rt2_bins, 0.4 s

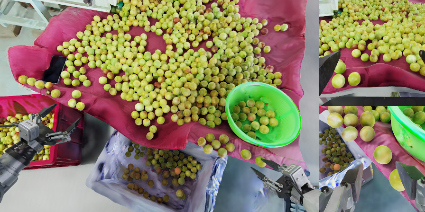R 384 -329 445, 46 48 -75, 73 -68 1, 47. L 413 324 529, 91 -28 -30, -28 -96 2, 101. Camera 292 -17 1091, 33 9 -94, 21 -98 -1

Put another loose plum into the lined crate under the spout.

0 131 122 128 131 127 127 136 128 128 128 128 128 128 0
